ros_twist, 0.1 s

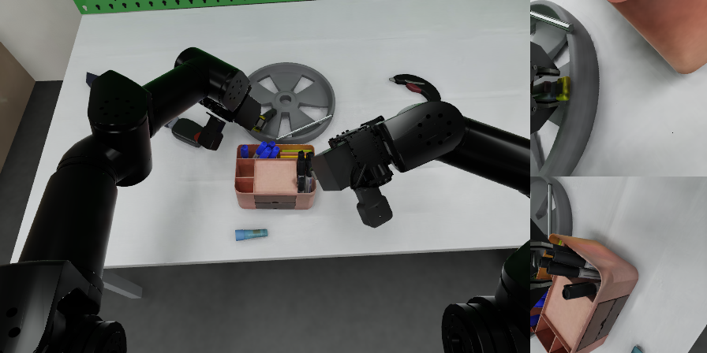R 363 -107 176, 41 25 -88, -47 88 3, 28. L 576 34 60, 21 -44 -87, 66 72 -20, 22. Camera -1 -1 857, 46 2 -89, -3 -100 -4

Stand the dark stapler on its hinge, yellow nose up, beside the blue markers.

right_twist: {linear: {x: 0.000, y: 0.000, z: 0.000}, angular: {x: 0.00, y: 0.00, z: 0.00}}
right_gripper: {position: 0.030}
left_twist: {linear: {x: 0.001, y: 0.003, z: 0.003}, angular: {x: 0.04, y: -0.03, z: 0.05}}
left_gripper: {position: 0.000}
